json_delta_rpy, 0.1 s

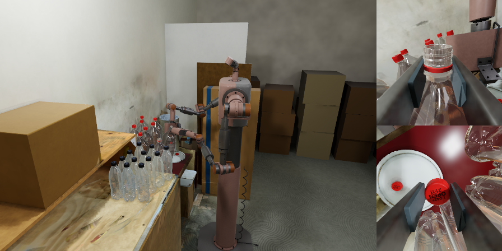R 501 -113 184, 5 22 -97, 58 78 21, 29. L 470 -13 336, 82 -58 -4, -55 -76 -34, 25. Camera 79 1767 1026, 13 -93 -34, -99 -14 0

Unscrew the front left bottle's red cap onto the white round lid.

{"right": {"position": {"x": -25.6, "y": -21.2, "z": -65.7}, "rotation": {"roll": -5.4, "pitch": 3.3, "yaw": -5.0}, "grip": 0.00}, "left": {"grip": 0.29}}
